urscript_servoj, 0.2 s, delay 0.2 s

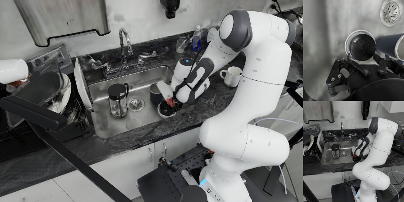R joints -46 32 25 -140 -42 171 110, 470 -83 63, 8 7 -99, 99 -9 7, 88. Camera -153 403 997, 57 -32 -75, -49 -87 0
servoj([-0.8053, 0.5533, 0.4428, -2.4477, -0.7350, 2.9856, 1.9160])
rq_move(0)

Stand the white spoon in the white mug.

servoj([-0.8246, 0.5501, 0.4578, -2.4544, -0.7298, 2.9790, 1.9057])
